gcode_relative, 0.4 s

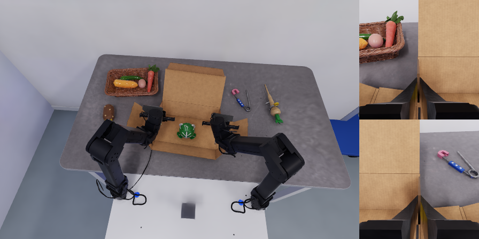R 384 -137 70, 88 -7 -47, -8 -100 -1, 2. L 409 168 73, 90 -7 -42, -8 -100 -1, 3. Camera -160 45 957, 50 2 -86, 7 -100 2

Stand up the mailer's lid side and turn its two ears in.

T1 G91 G1 X-6.7 Y0.8 Z-1.8 A-0.8 B-6.1 C0.2 S0.0
T2 G91 G1 X-7.0 Y0.7 Z-2.3 A-0.7 B-6.1 C0.3 S0.0
